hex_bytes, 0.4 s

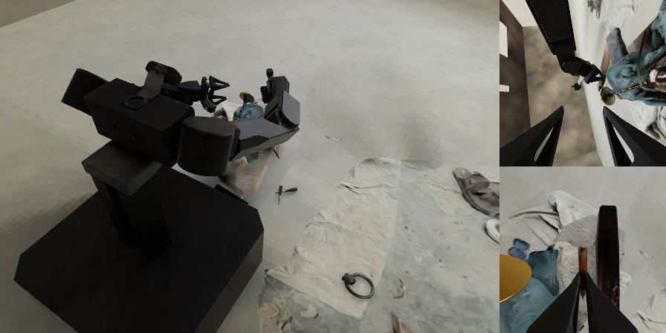R 96 854 1276, -12 83 55, 98 0 21, 8. L -89 723 1139, 90 19 40, -22 97 3, 59. Camera 1190, 1 70 71, 100 -1 0

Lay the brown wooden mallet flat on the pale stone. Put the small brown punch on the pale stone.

7BB7FE85D800800800FFF8007F88048098017FC66D
